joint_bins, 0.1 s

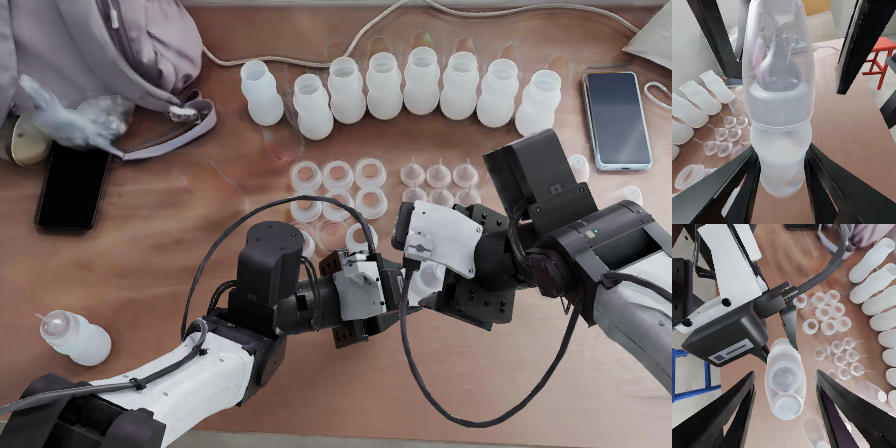R joints 27 79 61 -46 -27 -48, 249 -15 171, 14 58 -80, 99 -16 6, 64. L joints -19 81 21 26 45 39, 256 17 101, 32 -86 -40, -94 -26 -21, 45. Camera 3 9 839, 41 12 -91, 7 -99 -10

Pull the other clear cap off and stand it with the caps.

128 128 128 128 128 128 167 128 128 128 128 128 128 0
